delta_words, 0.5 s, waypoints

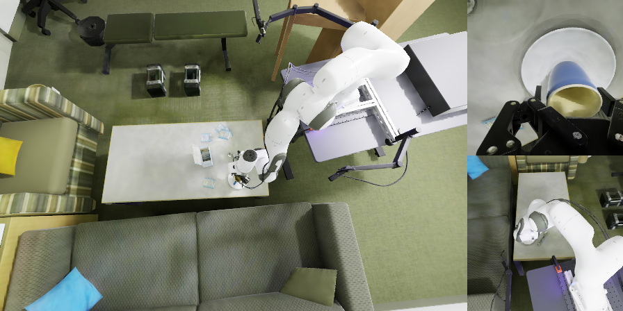R 29 1205 187, -16 97 -18, 76 1 -65, 77. Camera 1251, 0 96 28, 100 0 0

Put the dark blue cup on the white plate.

R right 4 up 20 away 5 cw 2 tipright 1 open 10
